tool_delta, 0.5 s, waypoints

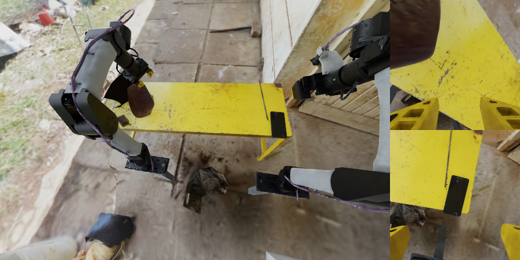R 358 415 331, 1 91 41, 99 -6 10, 90. L -264 478 498, 12 95 29, 72 -28 64, 40. Camera 707, -7 90 44, 100 8 0

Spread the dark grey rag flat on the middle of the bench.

R486439504507495457499 L364514489501492524501
